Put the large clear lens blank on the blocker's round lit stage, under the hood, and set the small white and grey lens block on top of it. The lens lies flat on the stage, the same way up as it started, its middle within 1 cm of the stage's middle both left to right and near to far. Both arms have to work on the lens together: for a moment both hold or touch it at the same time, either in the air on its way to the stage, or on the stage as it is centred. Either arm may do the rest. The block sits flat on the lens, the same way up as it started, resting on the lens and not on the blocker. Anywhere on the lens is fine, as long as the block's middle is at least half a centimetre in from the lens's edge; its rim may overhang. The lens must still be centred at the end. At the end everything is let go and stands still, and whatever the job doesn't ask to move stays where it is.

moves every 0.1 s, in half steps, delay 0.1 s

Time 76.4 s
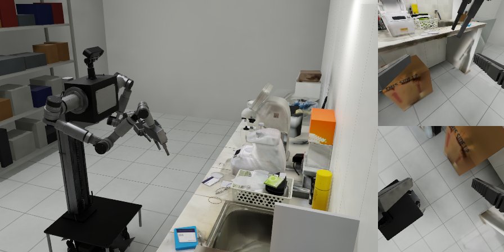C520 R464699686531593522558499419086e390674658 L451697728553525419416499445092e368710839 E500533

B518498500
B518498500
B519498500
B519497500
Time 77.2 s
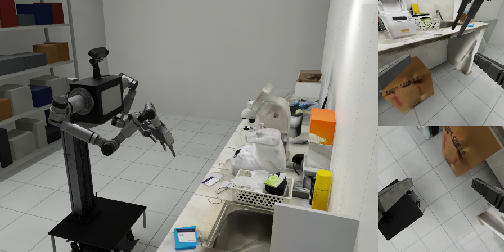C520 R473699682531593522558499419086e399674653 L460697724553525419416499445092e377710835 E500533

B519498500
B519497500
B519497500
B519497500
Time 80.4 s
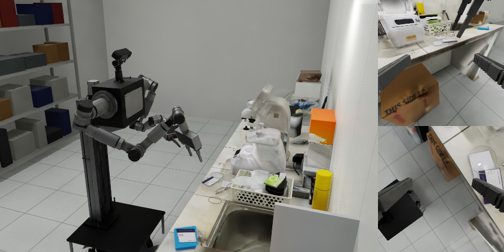C520 R510699665531593522558499419086e436674637 L496697707553525419416499445092e413710818 E500533

B519498500
B519498500
B519497500
B519497500
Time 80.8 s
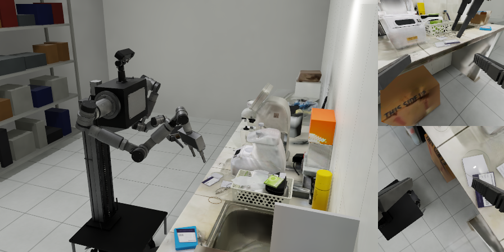C520 R514699663531593522558499419086e440674635 L501697705553525419416499445092e418710816 E500533

B519497500
B519498500
B519498500
B519498500
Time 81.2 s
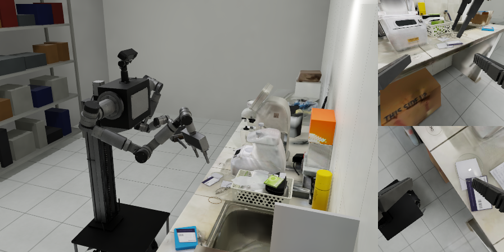C520 R518699661531593522558499419086e444674633 L505697703553525419416499445092e422710814 E500533

B519497500
B519497500
B519497500
B518497500
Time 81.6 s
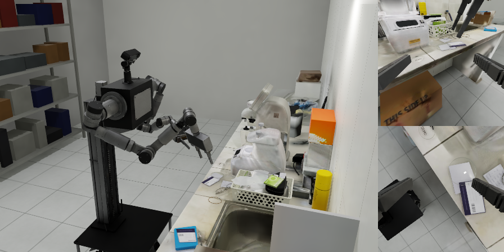C520 R523699659531593522558499419086e450674631 L510697701553525419416499445092e427710812 E500533

B518498500
B518498500
B519498500
B519498500
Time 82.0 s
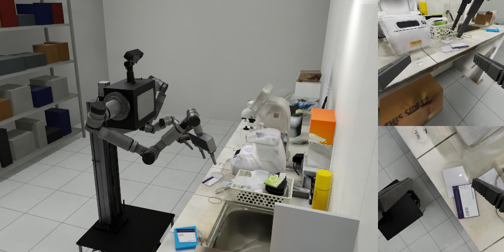C520 R528699657531593522558499419086e454674629 L515697699553525419416499445092e432710810 E500533

B519497500
B519497500
B519497500
B519497500
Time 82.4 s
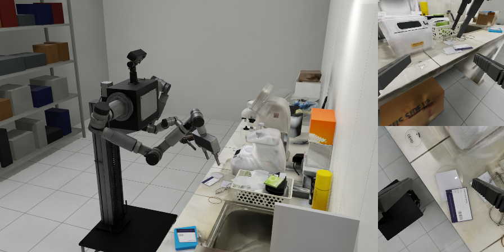C520 R532699655531593522558499419086e459674626 L519697697553525419416499445092e436710808 E500533

B519498500
B519498500
B514498500
B509499500
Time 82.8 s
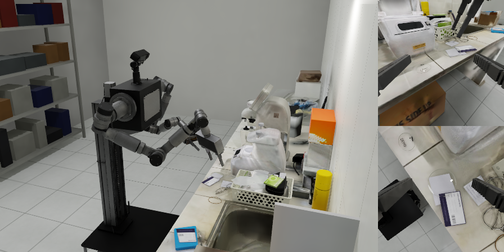C520 R537699653531593522558499419086e463674625 L524697695553525419416499445092e441710806 E500533

hold
hold
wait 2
R500510500
R501518502
